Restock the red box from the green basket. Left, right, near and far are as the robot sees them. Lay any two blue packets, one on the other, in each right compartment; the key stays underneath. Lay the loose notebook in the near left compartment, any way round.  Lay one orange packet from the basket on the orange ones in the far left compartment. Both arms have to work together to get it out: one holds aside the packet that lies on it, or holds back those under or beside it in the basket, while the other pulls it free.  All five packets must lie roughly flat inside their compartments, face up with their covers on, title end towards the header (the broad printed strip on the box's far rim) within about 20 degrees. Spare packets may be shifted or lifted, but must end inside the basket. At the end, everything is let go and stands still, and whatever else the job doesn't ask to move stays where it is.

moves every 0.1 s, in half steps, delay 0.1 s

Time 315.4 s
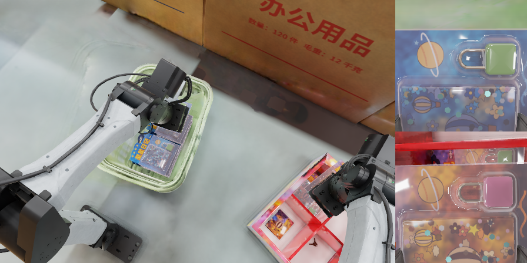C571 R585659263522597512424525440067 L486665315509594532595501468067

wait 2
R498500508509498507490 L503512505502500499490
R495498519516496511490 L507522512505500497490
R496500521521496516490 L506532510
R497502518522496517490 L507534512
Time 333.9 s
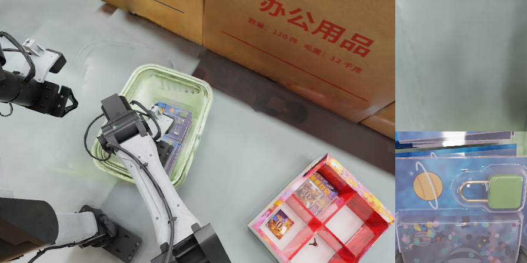C571 R476667290505599513591501459067 L422641315511595530595499469082

R520400486513524499490
R523398484516526500490
R530390484518528503490
R534376487522532506490
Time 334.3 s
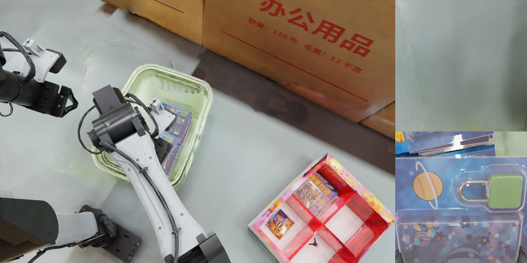C571 R477658290506599516587503451067 L422641315511595530595499469082

R546366484528538512490
R559366482530544515490
R577388469525548515490
R590412468524552516490
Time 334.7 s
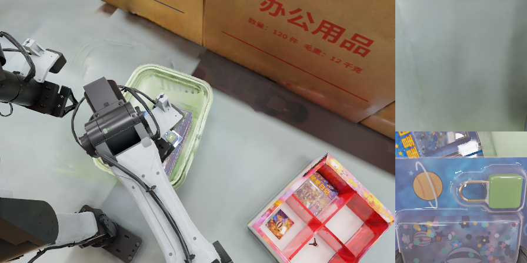C571 R480641287503597526577514438067 L422641315511595530595499469082

R574448475515540510490
R569468475514538508490
R566480475514536508490
R566488470511532507490
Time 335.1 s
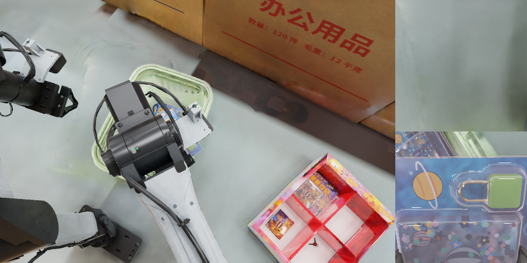C571 R492634281504596529562520424067 L422641315511595530595499469082

R572480469514534508490
R574478468517536509490
R570486466514534508490
R573492462513536506490
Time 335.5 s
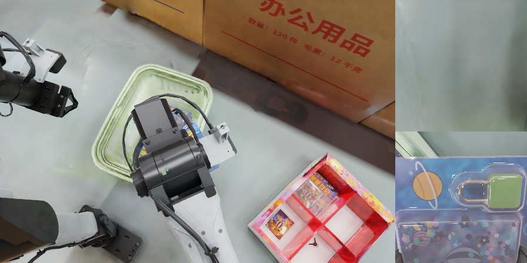C571 R503635273506596529547523414067 L422641315511595530595499469082

R576496460513536506490
R573498462510534506490
R575498458510534506490
R573500459510534506490
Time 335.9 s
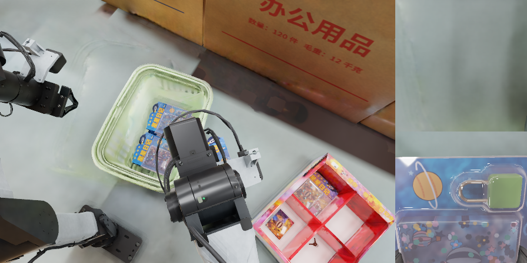C571 R513636267508595529532524409067 L422641315511595530595499469082

R570506457510530506490
R570506454509530507490
R570508454509532507490
R563508458509530507490
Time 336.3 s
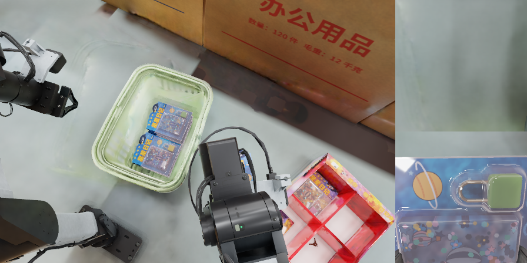C571 R526638259512595528514526404067 L422641315511595530595499469082

R564512455509528507490
R566514454509528507490
R562512456509526507490
R562512456509526507490
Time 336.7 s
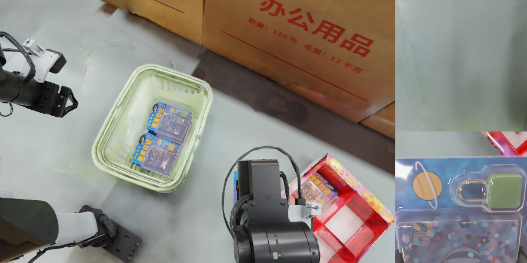C571 R537640251514595526495527404067 L422641315511595530595499469082

R562514456509526507490
R559516458508522505490
R559514458506522503490
R562514459508522502490
